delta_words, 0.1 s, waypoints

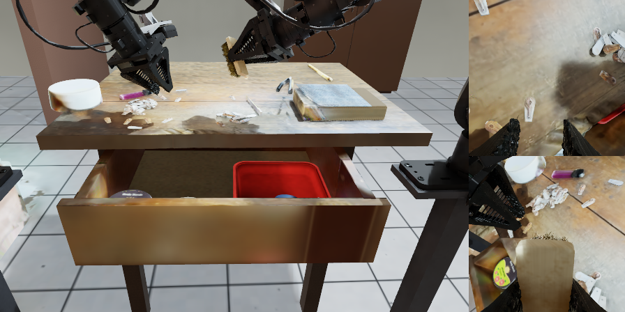R 10 146 631, -82 52 23, 47 38 80, 31. L -138 206 626, 42 87 25, 85 -28 -44, 33. Camera 279, 1 50 87, 100 -2 0

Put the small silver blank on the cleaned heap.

R left 3 up 2 away 2 cw 1 tipleft 1 close 13 L right 3 down 3 tipnear 6 cw 3 tipleft 13 open 1
